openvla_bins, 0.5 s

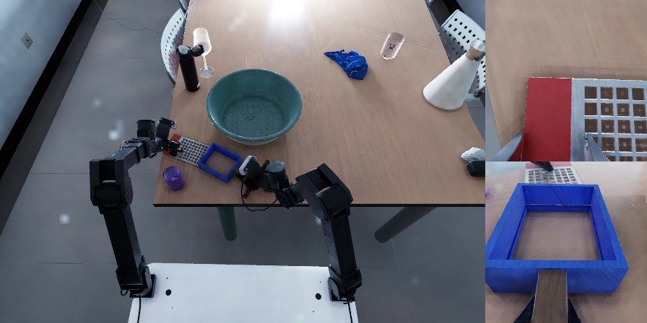R -7 46 1095, -77 -23 59, 54 -74 41, 20. L -286 -70 1167, 26 -10 96, 92 33 -21, 46. Camera 980, -2 -52 -85

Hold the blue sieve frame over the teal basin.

128 128 128 127 128 128 0 138 124 130 128 135 140 82
